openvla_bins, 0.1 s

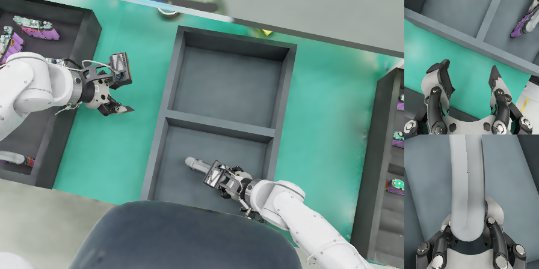R 45 122 1013, -62 -19 77, 49 -85 18, 23. L -190 -94 871, 61 2 79, 23 95 -21, 59. Camera 1068, 0 -22 -98

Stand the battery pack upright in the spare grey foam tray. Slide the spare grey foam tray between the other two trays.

128 129 127 127 128 128 128 128 128 128 128 128 128 127
